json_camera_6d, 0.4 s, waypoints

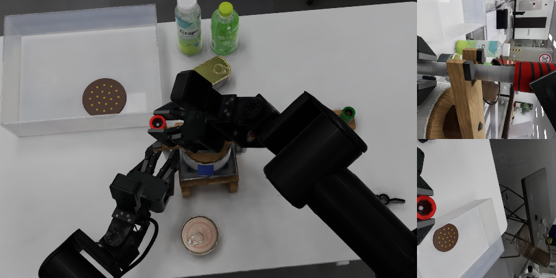R -81 -25 839, -80 0 61, 24 -92 31, 28. L -80 20 970, 37 -81 46, 93 31 -19, 24. Camera 1034, 0 -33 -94
{"right": {"position": [-0.081, -0.025, 0.839], "rotation": [-0.555, -0.393, -0.733, 0.240, -0.919, 0.311], "gripper": 0.028}, "left": {"position": [-0.080, 0.020, 0.970], "rotation": [-0.011, -0.503, -0.864, 0.930, 0.313, -0.194], "gripper": 0.024}}

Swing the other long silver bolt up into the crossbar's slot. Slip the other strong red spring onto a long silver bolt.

{"right": {"position": [-0.075, -0.019, 0.859], "rotation": [-0.566, -0.389, -0.727, 0.235, -0.921, 0.310], "gripper": 0.014}, "left": {"position": [-0.091, 0.045, 0.955], "rotation": [-0.009, -0.507, -0.862, 0.930, 0.313, -0.193], "gripper": 0.024}}
